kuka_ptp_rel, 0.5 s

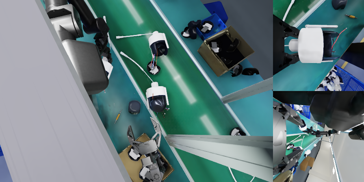R joints -17 -92 65 -113 -44 -57 45, 210 -161 442, -6 99 -12, 97 8 23, 103. L joints -6 87 -72 -117 -27 4 -31, 84 339 71, -12 -18 -98, -83 56 0, 61. Camera 183 -213 1206, 6 23 -97, 97 -26 0

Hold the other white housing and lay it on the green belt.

R: GRIP(102.6)
L: PTP_REL {A1 -0.20, A2 -5.46, A3 1.33, A4 -6.84, A5 9.45, A6 18.15, A7 -1.28}
L: GRIP(20.4)
